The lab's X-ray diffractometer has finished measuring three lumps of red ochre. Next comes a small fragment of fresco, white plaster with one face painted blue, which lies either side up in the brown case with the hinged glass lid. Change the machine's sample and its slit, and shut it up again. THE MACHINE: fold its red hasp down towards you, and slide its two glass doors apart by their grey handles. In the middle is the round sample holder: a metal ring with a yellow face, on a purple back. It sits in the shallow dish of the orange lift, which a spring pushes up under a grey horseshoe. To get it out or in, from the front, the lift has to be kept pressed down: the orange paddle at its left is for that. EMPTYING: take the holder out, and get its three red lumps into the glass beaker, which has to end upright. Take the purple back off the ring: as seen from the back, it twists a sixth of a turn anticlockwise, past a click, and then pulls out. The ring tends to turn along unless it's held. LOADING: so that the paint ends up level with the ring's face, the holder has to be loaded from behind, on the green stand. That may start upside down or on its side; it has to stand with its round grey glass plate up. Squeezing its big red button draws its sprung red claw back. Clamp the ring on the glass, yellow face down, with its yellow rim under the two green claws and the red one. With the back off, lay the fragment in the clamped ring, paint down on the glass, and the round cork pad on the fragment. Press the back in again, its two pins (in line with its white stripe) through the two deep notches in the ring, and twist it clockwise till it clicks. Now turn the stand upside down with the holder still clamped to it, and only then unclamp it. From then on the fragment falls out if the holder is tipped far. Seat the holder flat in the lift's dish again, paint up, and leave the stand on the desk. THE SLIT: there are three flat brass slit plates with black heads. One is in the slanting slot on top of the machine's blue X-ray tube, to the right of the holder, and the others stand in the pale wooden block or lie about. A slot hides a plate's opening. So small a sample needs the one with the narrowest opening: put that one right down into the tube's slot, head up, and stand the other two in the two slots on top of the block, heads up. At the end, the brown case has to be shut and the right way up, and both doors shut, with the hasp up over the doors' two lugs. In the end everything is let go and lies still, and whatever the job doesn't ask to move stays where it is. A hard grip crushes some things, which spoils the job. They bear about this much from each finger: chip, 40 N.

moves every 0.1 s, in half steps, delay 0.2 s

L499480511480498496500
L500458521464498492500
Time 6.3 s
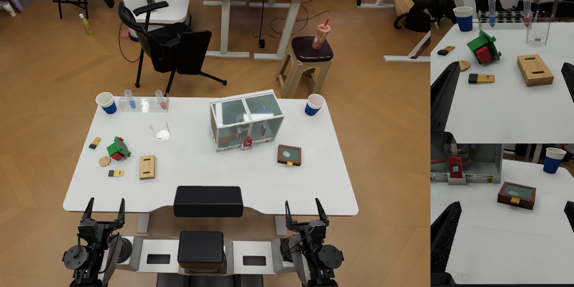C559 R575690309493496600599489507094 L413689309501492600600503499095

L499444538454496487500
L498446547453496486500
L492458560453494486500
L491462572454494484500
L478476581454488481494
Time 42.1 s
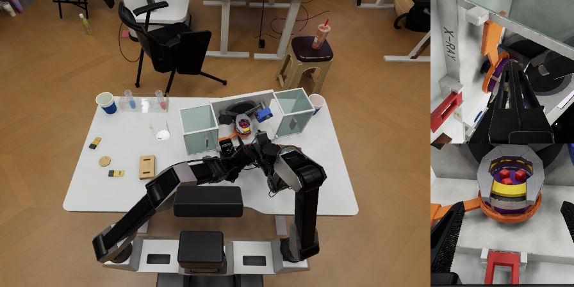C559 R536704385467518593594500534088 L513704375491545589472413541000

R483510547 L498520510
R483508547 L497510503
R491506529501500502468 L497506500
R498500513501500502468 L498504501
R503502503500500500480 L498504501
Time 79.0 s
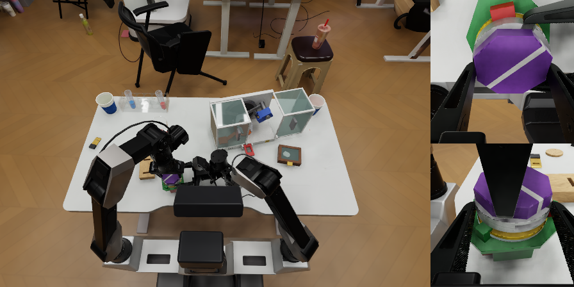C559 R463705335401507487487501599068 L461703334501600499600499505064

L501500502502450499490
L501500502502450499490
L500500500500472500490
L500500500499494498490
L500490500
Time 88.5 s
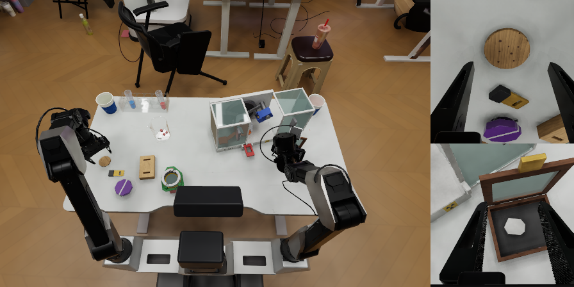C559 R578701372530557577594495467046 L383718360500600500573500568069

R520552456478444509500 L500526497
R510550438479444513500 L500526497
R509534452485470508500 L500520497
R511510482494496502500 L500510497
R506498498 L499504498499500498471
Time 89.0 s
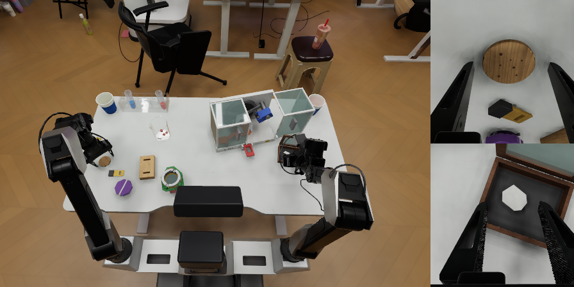C559 R580713364487572569598499519046 L383723360500600500573500568069

L499504498500498500471
L499504498500500500482
L499504498500500500492
L499504498499500498492
L499502498499500498492
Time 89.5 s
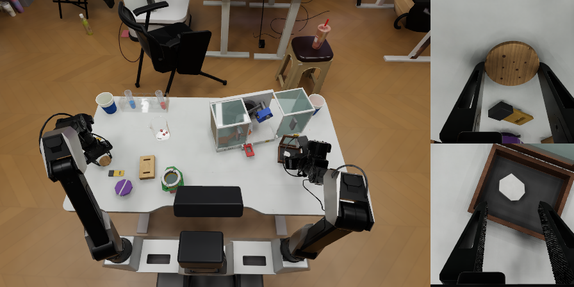C559 R581713363486572568598500520046 L383724360500600500573500568048

L499502498
L499504498
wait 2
R499516511494500500500
R497532524490500498500
R498538528492500499500
R496532525
R496526522
R493524522
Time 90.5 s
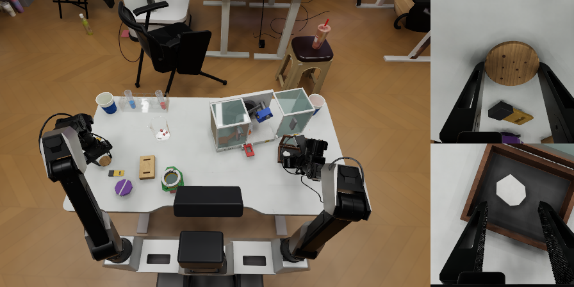C559 R581719366487576564598500520046 L383724360500600500573500568048

R496516514
R497508505
R498502501499498498477
R498502501499498498477
R500502503499500498486
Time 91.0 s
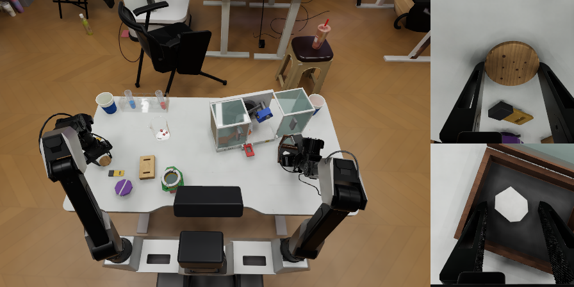C559 R581722369487575564598500520042 L383724360500600500573500568048

R498502501500500500495
R498502501498500501495
R500502500498500501495
R500502500500500500505
hold
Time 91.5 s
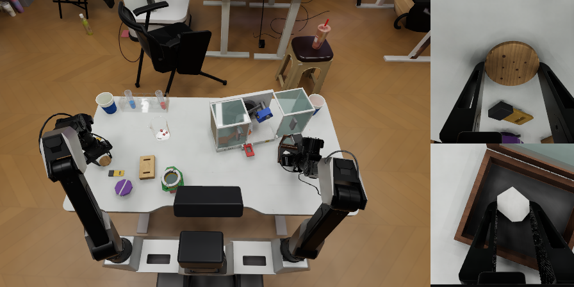C559 R581722369487576564598500520028 L383724360500600500573499568048

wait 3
R502486496 L500472500
R501472492 L500442500
R503460482 L498418504
R507444481 L498406510508500503490
R510436475 L499436508508500503490
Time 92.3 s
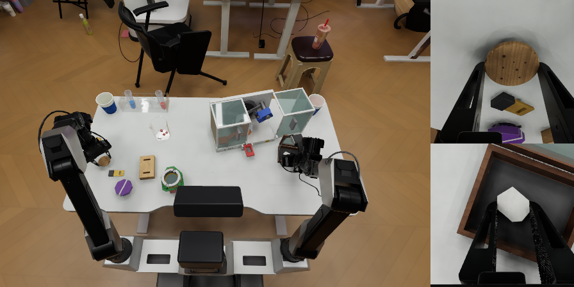C559 R580721368487577562598501520028 L383720359502600496573501568048

R509434471 L501466507507500502490
R508454482 L503484503
R505476496 L501490502
R504494502 L500488503
R503496500 L501488502
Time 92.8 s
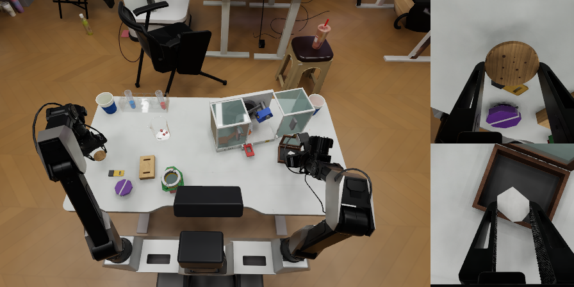C559 R581709362487576564598500520028 L383711360501600499573500568048

R503496500 L501490502
R501496502 L501492502
R501496502
hold
hold
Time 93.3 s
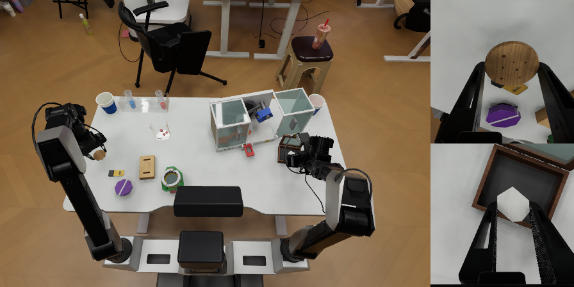C559 R581709362487576564598500520028 L383710360501600500573500568048

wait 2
R445500495490484495500
R390500490482470492500
R355488483476460491500
R356482475472458493500
R357470474475458496500
R360462474476460497500
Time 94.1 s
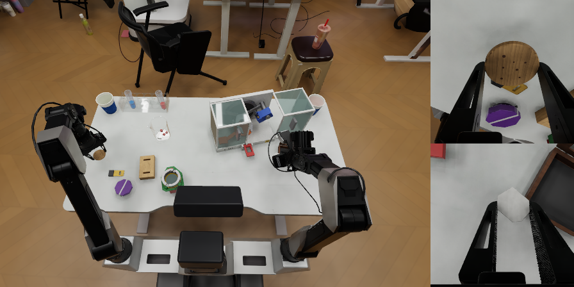C559 R563708359480584550593500538028 L383710360501600500573500568048

R360460477483462496500
R359462482489464496500
R357468482496464501500
R355474483500466503500
R355482478504468502500
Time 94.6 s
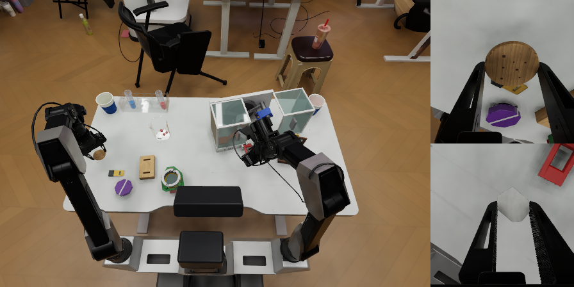C559 R530699353470591528577506564028 L383710360501600500573500568048

R354486474507468505500
R356490467509470508500
R359494461511472509500
R361496451512472508500
R362498446514472509500
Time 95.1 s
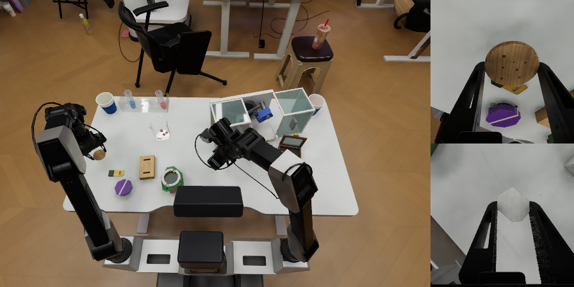C559 R496695348459588523558505581028 L383710360501600500573500568048

R364498436513472512500
R369500429512474514500
R418502452507484508500
R467502478503494503500
R497502497
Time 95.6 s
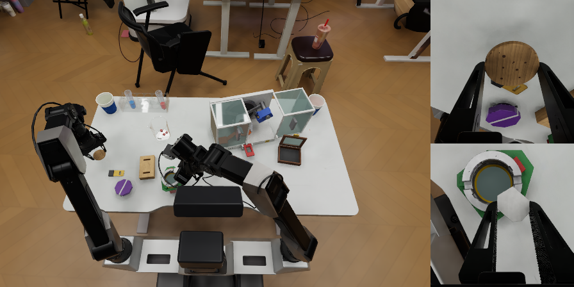C559 R465694334447582521538501592028 L383710360501600500573500568048

hold
hold
hold
hold
R497514503
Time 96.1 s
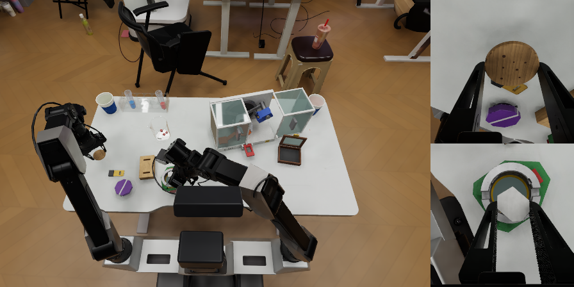C559 R462694333446581521537500593028 L383710360501600500573500568048

R493530504
R494542502
R494544502
R496540501
R496532501
R496526498
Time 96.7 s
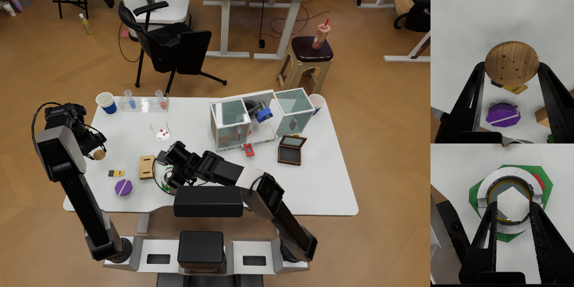C559 R460699334444580522537500593028 L383710360501600500573500568048

R494524500
R499518498
R500512497
R500506497499498498514
R499504496499498498506
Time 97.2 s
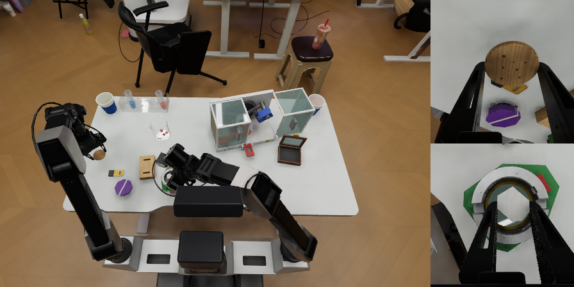C559 R460704334445581522537500593028 L383710360501600500573500568048

R500504497
R500506497
hold
hold
hold
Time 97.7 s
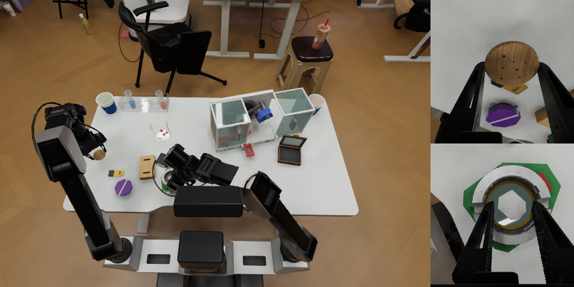C559 R460704334445581521537501593034 L383710360501600500573500568048

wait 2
R504486499
R509472498
R514444495
R517420493
R510434496504502505500
R501466502504502505500
R501494502
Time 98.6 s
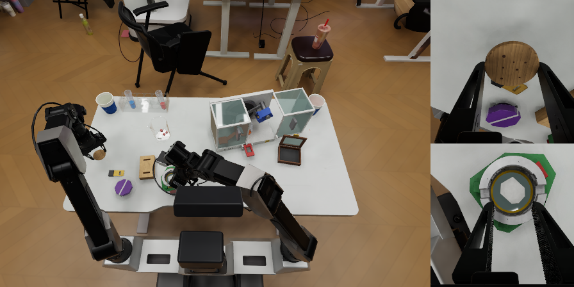C559 R463696332447582520537501593034 L383710360501600500573500568048

hold
hold
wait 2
R550510515473518502507 L553498485492494499490
R601520531446538505507 L607494470482488497490
R639510549438548517511 L640478460486494499490
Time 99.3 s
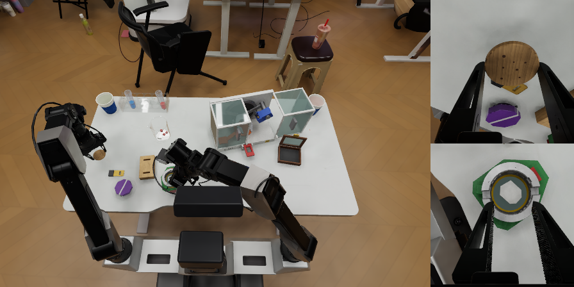C559 R464694332446582520538503592035 L384710360500600499572500570048

R639492549445548532507 L636468458493498501490
R611480541471530546510 L630458455503500503490
R585476540494516556507 L632460453507502502490
R549486529516498555511 L632464450510506499490
R525494523534488550508 L632468450510508499490
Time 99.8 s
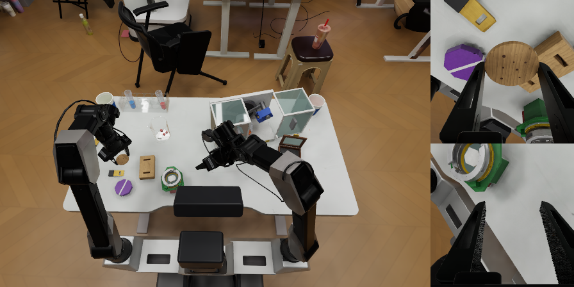C559 R490693343428569506553550568051 L414703351499600493565505575048

R496504511544480544511 L634478452509510498490
R481516503549478537507 L636486452506514498490
R462528490550474533510 L635498451502516499490
R453540480548472530507 L634506449499518498490
R442560461545470527511 L590528466499514498490
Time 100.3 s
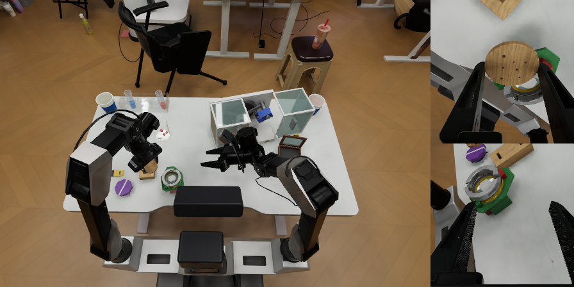C559 R490690347405530510521537590067 L445697339500600500568500573048

R431572446544466526508 L546546483500508500490
R430570444530472516507 L510536494
R434560455516482510500 L502516496
R437530470507490505500 L502504499
R437514483 L500502500
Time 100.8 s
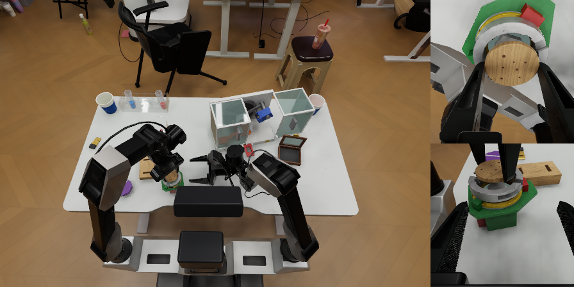C559 R476702338401509494494505600081 L461702334501600500573499568048

R459498493
R482496495
hold
hold
hold
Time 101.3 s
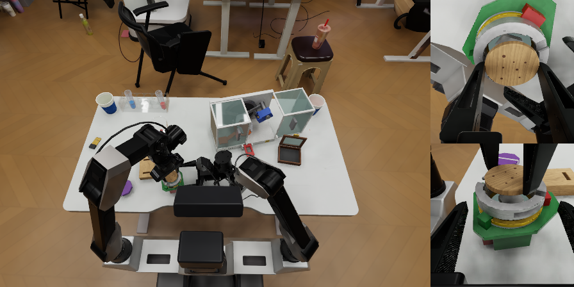C559 R467705335401508490490502600082 L461702334501600499573500568048

L500508500
L502516499
L500512497
L499504498
L499500498500500500514
L499500498500500500507
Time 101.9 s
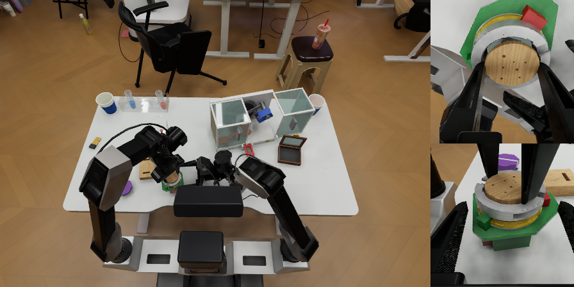C559 R466705335401507490491502600082 L461704334501600500573500568048

hold
hold
hold
hold
hold
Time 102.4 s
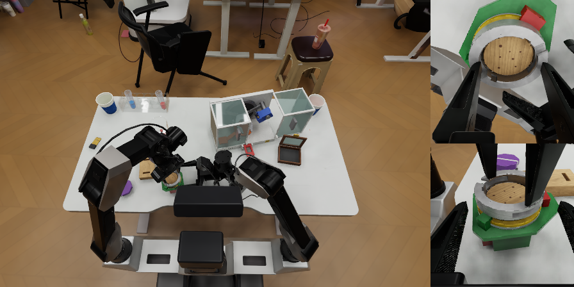C559 R466705335401507490491502600082 L461704334501600500573499568055

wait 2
L500480500
L500460500
L504446505
L502446506
L502466506
L504486505
L503498503
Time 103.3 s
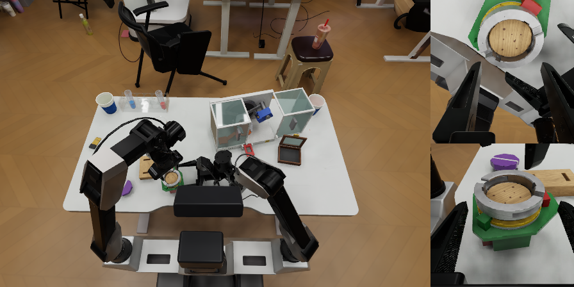C559 R466705335401507490491502600082 L461695333501600500573500568055

hold
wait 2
L448508498493504498507
L394518495486510499507
L356518488494510500512
L358514481506514498509
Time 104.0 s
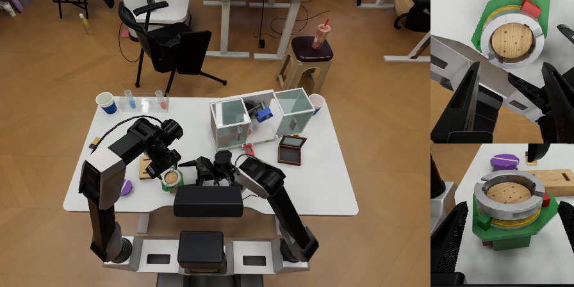C559 R466705335401507490491502600082 L456696334501600497577501564059

L361522478514516501512
L362534480515516505508
L372558482504512505512
L381576482493506501509
L428554488490500501505
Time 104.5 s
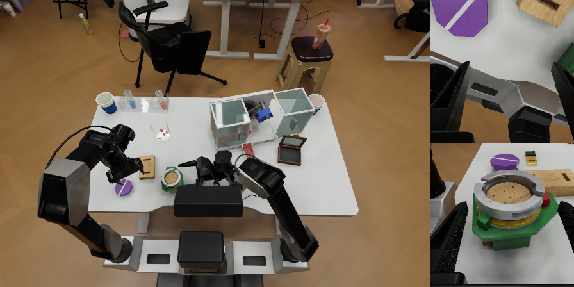C559 R466705335401507490491502600082 L423702330501600504587498549077

L472522490493494501500
hold
hold
hold
L500520503
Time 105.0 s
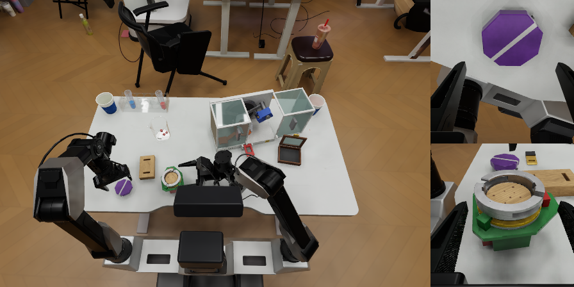C559 R466705335401507490491502600082 L411710328500600499588501547084

L501538504
L500544500
L500544497
L500540497
L502538496
L502522496500500500462
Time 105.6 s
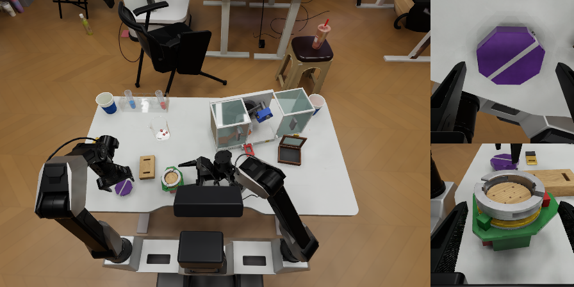C559 R466705335401507490491502600082 L410718330500600500588500548084

L502510496500500500462
L500502497500500500474
L502502499500500500482
L502502499500500500482
L502502499500502500482
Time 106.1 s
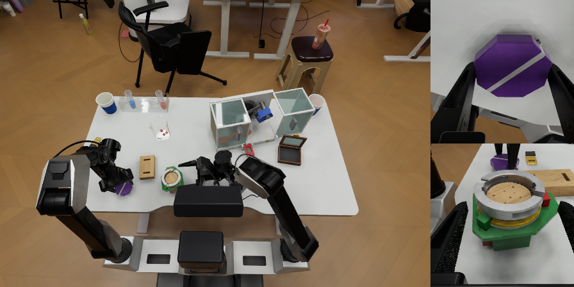C559 R466705335401507490491502600082 L411722329499600500588500548064

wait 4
R497502497 L503466500
R492504494503498500500 L504432502499498498490
R493502495 L539418517502496496490
R496500498 L571422526505494493490
L595424518513504494490
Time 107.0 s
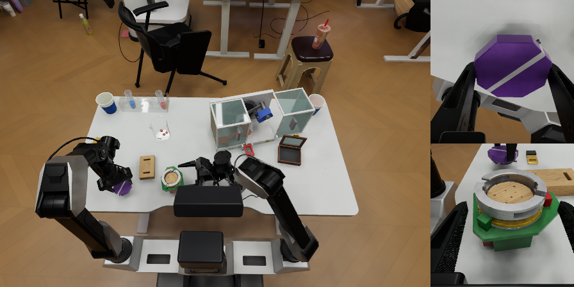C559 R466705335401508490490502600082 L412715329500600498587501549064

L599420509521510497490
L606420508518512500490
L608426514513512499490
L619450521501510502490
L625470521491508502490
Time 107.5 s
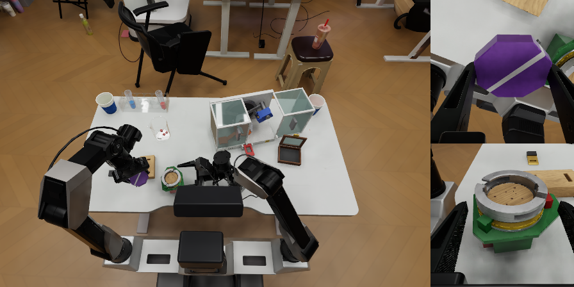C559 R465705335401507490490502599082 L435697331504600507588493548064

L608500514488506505490
L587520509488502505490
L547534502493500504490
L520538504
L502522499
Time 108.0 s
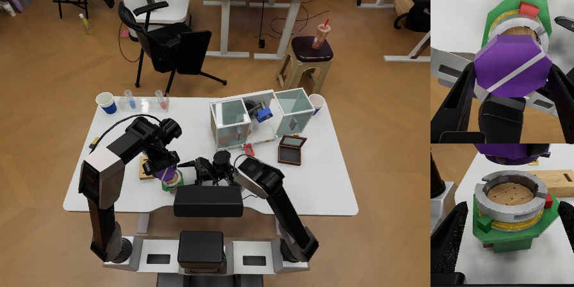C559 R465705335401507490490502599082 L459695334500600500589500545064

L497506500
L498496501
L498496501
L498496501
L498496501
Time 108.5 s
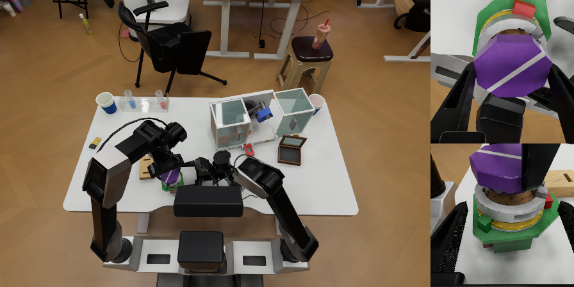C559 R465705335401507490490502599082 L460699334499600499589501545064

L500498503
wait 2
L501508502
L503516503
L501520502
L500520500
L499520498
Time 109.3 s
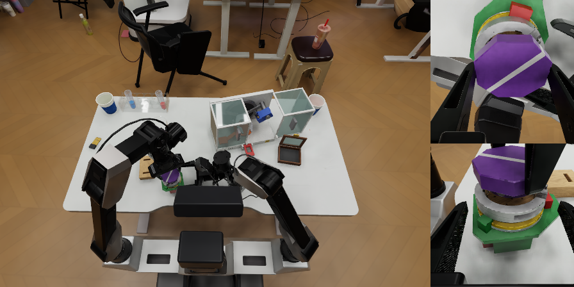C559 R465705335401507490490501599082 L461700334500600500589500545064

L499520498
L499512498
L500504500
hold
hold
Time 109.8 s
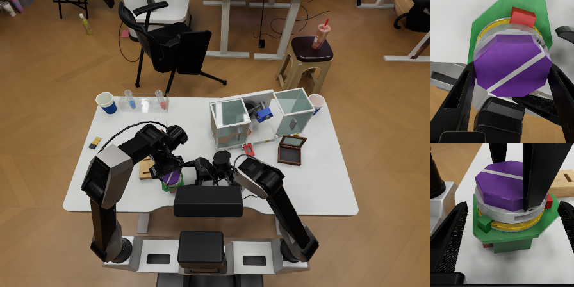C559 R465705335401507490490501599082 L460704334500600500589500545064

R489502496
R478502496503502500500
R480502496503500500476
R493502498501500502476
R500502503500500500486
R501504502500500500494
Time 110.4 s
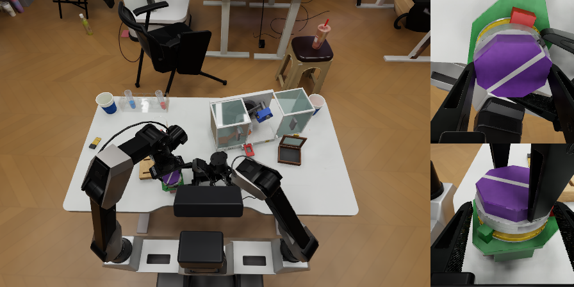C559 R463705334401507490490500600069 L460704334500600500589500545064

R501502502500500500494
R501502502499502498494
R501504502499500498504
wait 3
L500502500500522500490
L500502500500542500490
L500502500498548501490
L500502500498550501490
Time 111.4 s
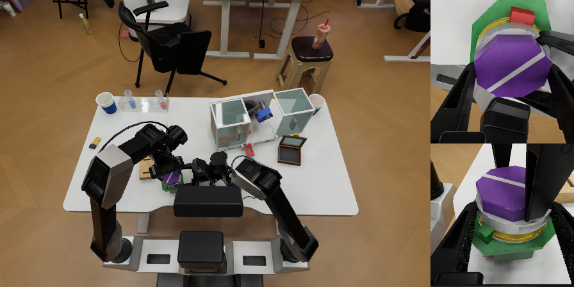C559 R462705334401507490490500599065 L460704334500600500593500536064

L501502502498550501490
L503502500500550500490
L504502499500550500490
L507502499500552500490
L509502498499552498490
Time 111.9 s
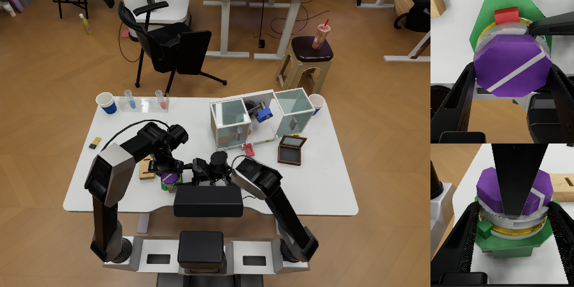C559 R463705334401507490490500600061 L459704335499600500600501493064

L506502498499550498490
L506502498499550498490
L506500498498550501490
L506500498498530501490
L506502498499510498490
